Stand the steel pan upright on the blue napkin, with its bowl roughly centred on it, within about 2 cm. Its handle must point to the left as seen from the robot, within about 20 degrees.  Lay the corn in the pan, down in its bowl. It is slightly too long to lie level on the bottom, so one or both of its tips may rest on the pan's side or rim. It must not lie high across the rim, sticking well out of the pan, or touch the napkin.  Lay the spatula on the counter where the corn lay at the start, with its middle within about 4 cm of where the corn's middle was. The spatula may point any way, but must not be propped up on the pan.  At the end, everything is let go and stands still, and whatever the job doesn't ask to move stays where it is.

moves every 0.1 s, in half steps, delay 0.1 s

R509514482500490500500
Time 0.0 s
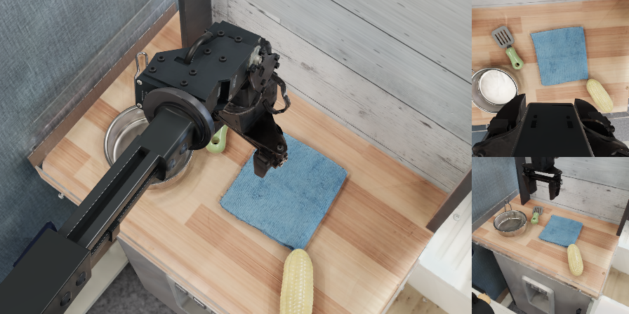C568 R501657317505600498426505567056

R524526464502480502500
R528540451501478504500
R533544442503478504500
R526534451503484504500
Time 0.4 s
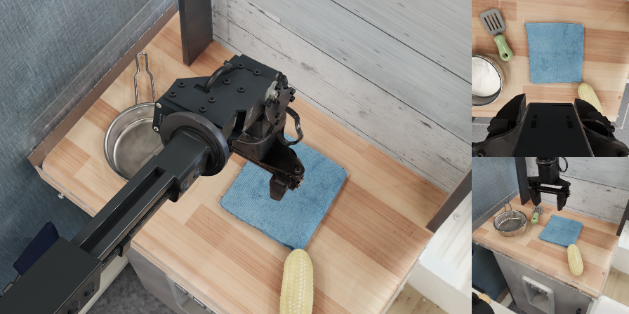C568 R505664311504600496415505552056

R526532451502486502500
R530536447504480501500
R524532449503484504500
R523528454502486502500
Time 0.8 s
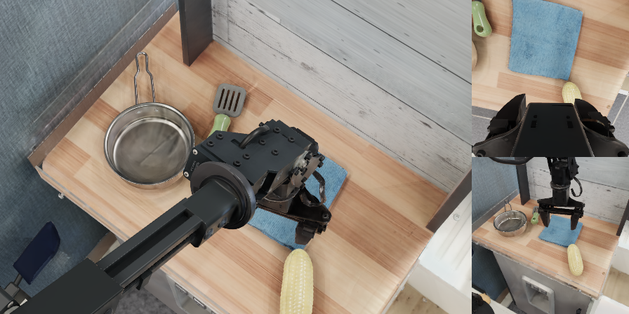C568 R510671302502600497407503536056

R520528460502484502500
R516528461501488504500
R515522469502492502500
R512518474502494502500
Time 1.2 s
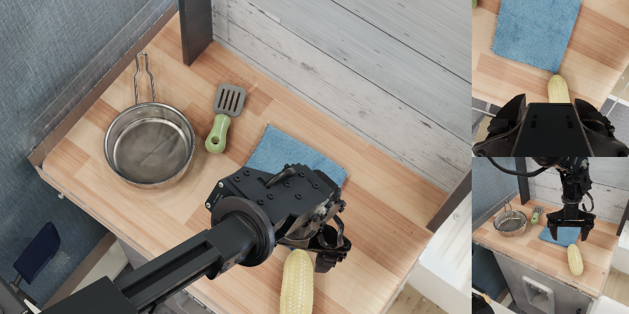C568 R514675296502600498403503523056

R509518478500492502500
R507516481500494502500
R505514483502496502500
R505516483502494502500
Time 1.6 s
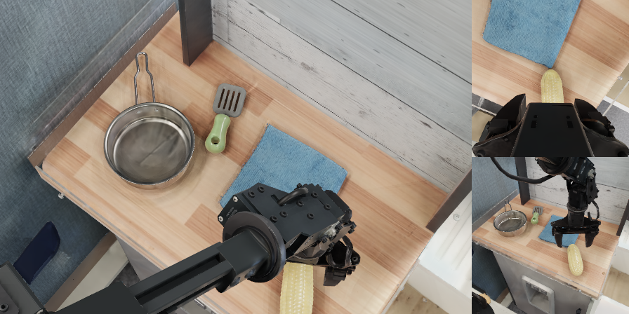C568 R515677293502600498401502516056

R505516483500494502500
R505514483500496502500
R504510485
R502506489
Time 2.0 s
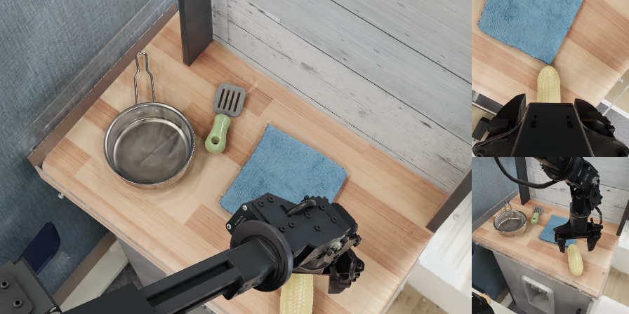C568 R516679291501600498400502510056

R499506494
R499506494
R501504494
R501504494
R499504494
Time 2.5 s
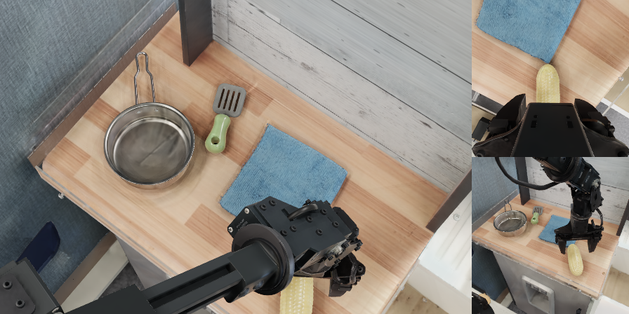C568 R516679290501600498401501510056

hold
hold
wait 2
R498516500
R496530501
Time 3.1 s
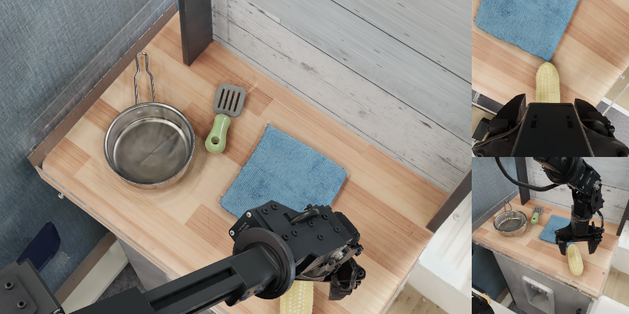C568 R517680290501600499401502511056

R496538499
R498536498
R496526499
R496518499
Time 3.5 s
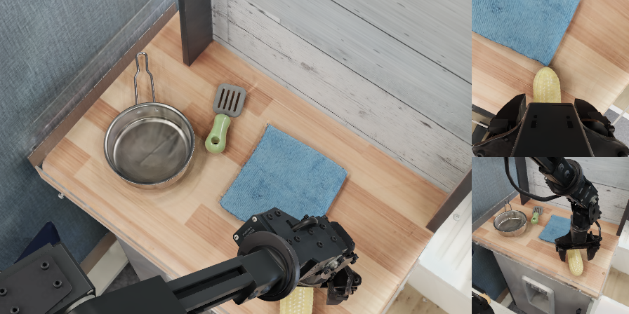C568 R517687290501600499401502511056

R498508500500500502460
R500504500500500502460
R500502500498500500460
R500502500498500500469
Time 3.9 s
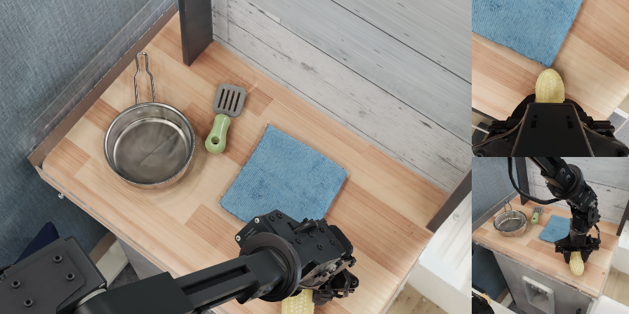C568 R516688290501600499401501511031

R500502500498498500470
R500500500500498500470
R500484502
R502470502
R507444505
R507426505
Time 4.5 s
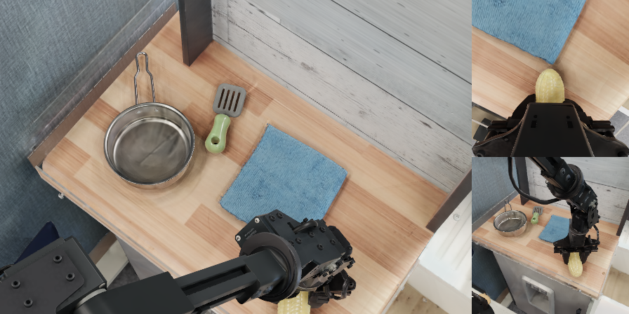C568 R515687289497600497401497511030

R511442508505500493490
R509474507503500493490
R504490501
R504490501
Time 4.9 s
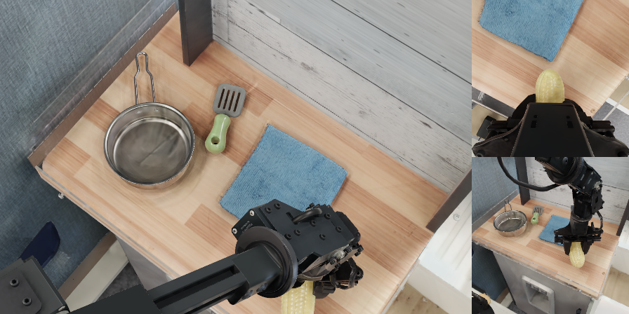C568 R516680290498600498401498511030

R504490501
R504490501
R504490501
R502494502
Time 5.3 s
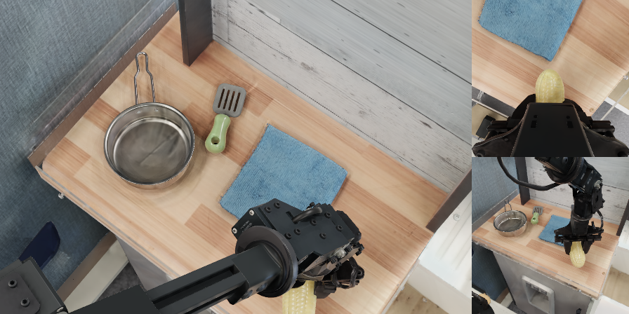C568 R516679290498600498401499510030

hold
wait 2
R485494519504506499490
R467490536508512499490
R453492548510510498490
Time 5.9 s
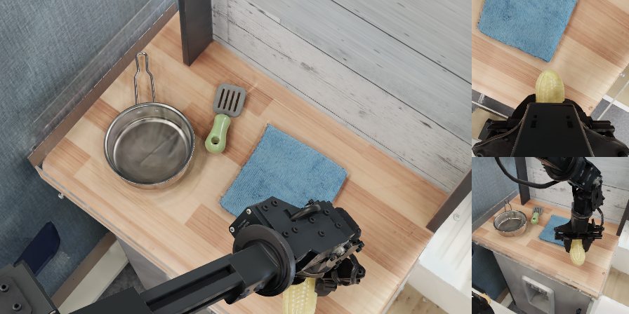C568 R515678291500600499401500516030

R446494555510508498490
R445498549506506501490
R447500549508506501490
R444504554508506501490
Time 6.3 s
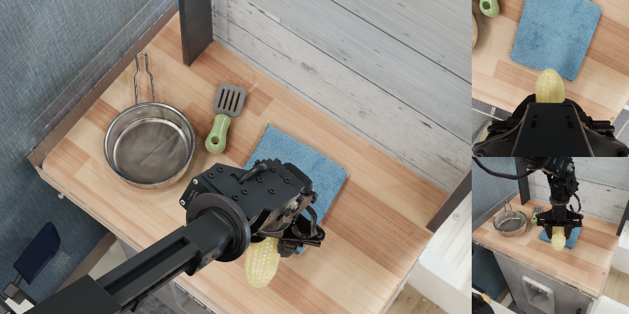C568 R507676301502600504403501523030

R446504551506504501490
R443506550506504501490
R442506554506506499490
R444508552504504499490
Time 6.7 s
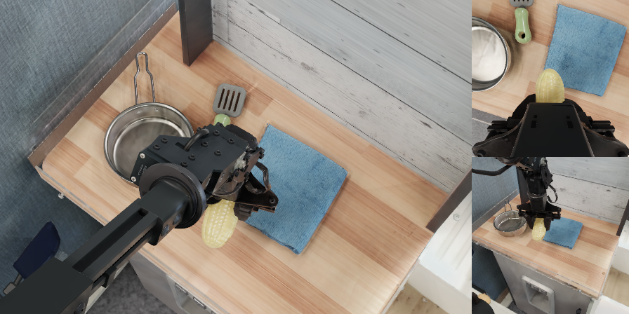C568 R496676311503600508405500531030

R446508553506502499490
R444512554506504497490
R446516551504504497490
R447522547506504497490
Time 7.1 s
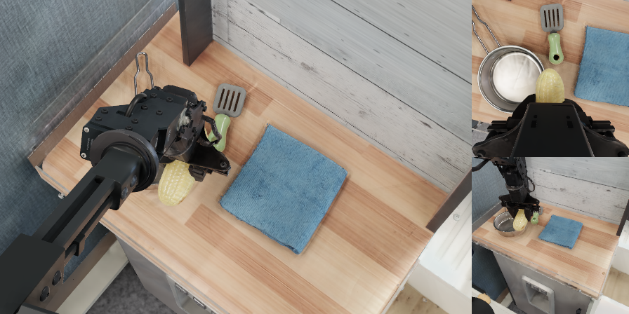C568 R486675321506599514408500538030

R454526542506508497490
R459526535504506497490
R470522527504504497490
R482528513
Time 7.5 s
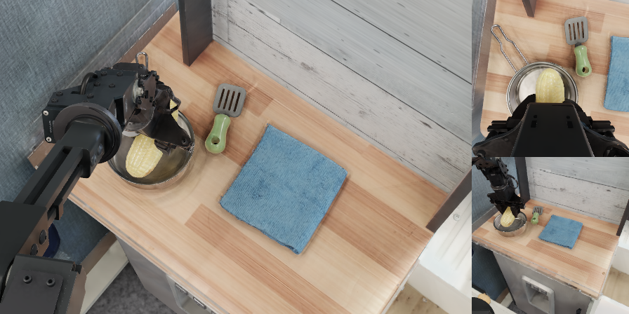C568 R479678329510598518411500545030

R492534503
R497534496
R497530496
R497526496
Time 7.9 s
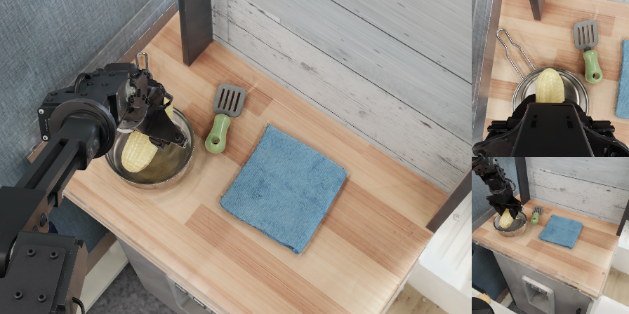C568 R477681332510597521411500545030

R497528494
R497528492
R497530492
R497524492
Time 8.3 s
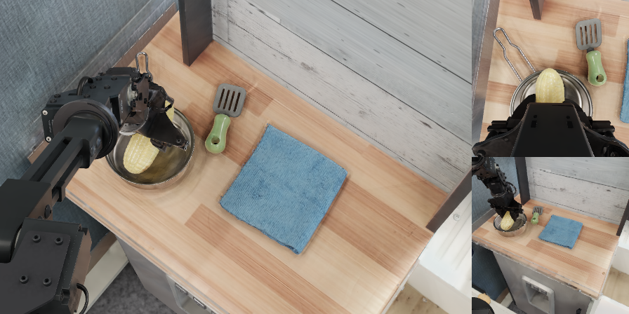C568 R478684332511597521411500545030

R496518490
R497514492
R497514492
R497512494
R497514492
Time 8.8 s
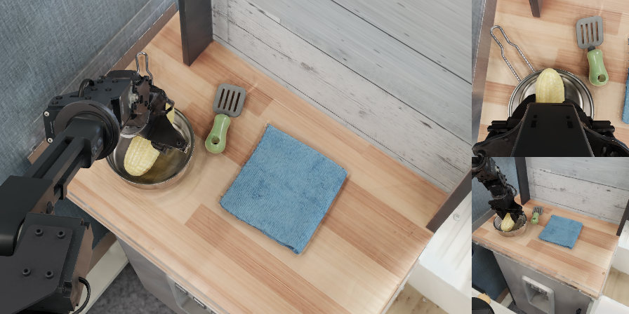C568 R478685332511597521411500545030

R497510494
R498506498
hold
hold
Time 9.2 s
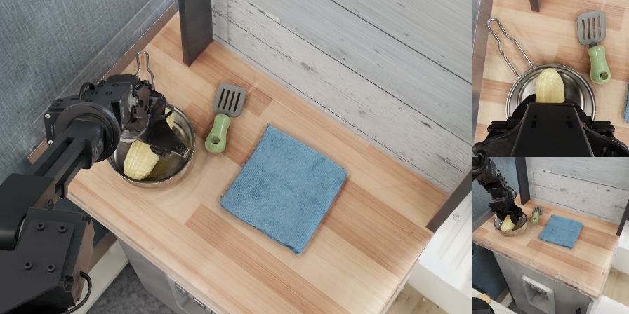C568 R477686331510598519411500545030

hold
R500500500500500502514
R500498500500500500513
R500486500500502500510
R500472500
R500452502
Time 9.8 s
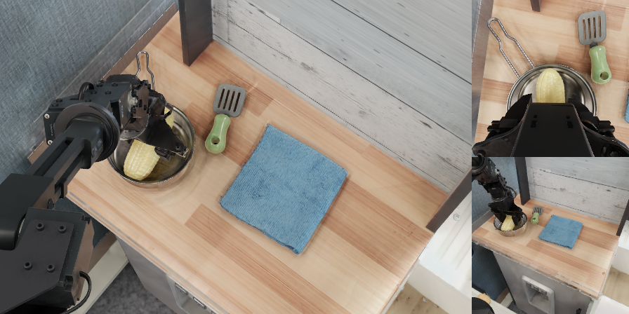C568 R477686331510598519411501545041

R500442500
R527436514499502504500
R552442522491506508500
R569472525489512510500
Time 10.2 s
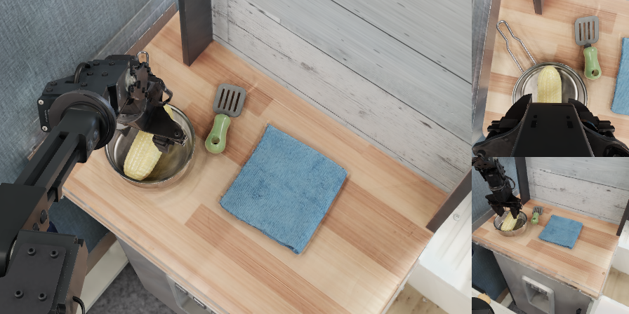C568 R479678332509599513410502543041

R571500523489512510500
R561518516485510508500
R538512508491506506500
R525514506495506505500
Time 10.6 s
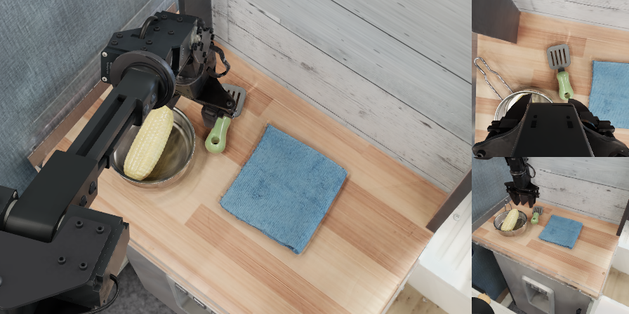C568 R490676336506600507412502548041

R519518505495504507500
R521522505495504507500
R521518503495506505500
R516512501497504505500
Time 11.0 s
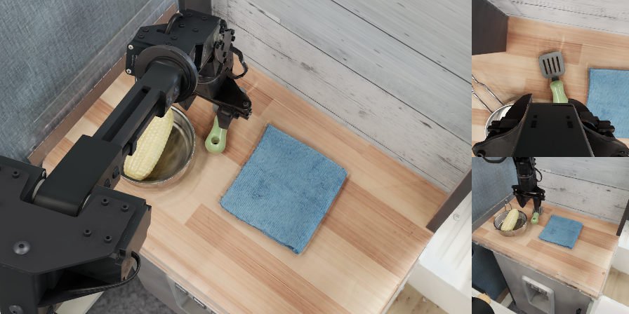C568 R494680338503600503413501549041

R512508502
R512508502496504503500
R514508502496504503500
R512510502497502505500
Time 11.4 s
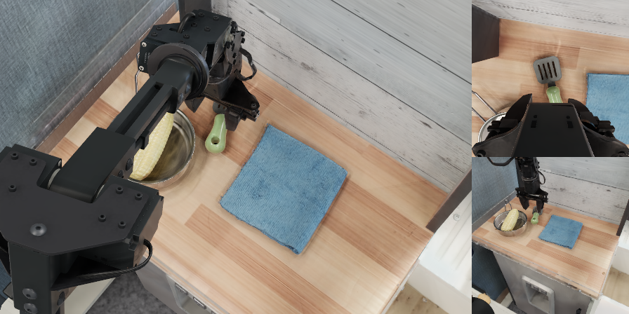C568 R495682338502600501413501550041

R512506500
R508500501
R506496499
R504494499
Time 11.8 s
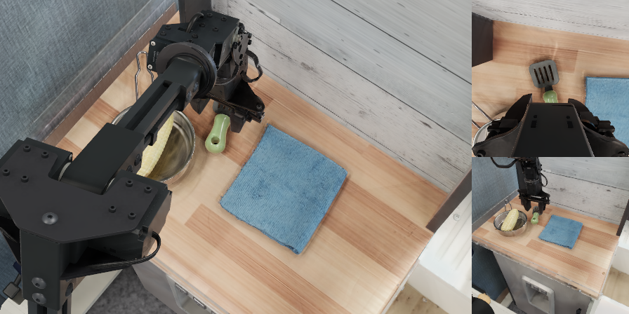C568 R496684339502600500413502550041

R504496499
R504496499
R504496499
hold
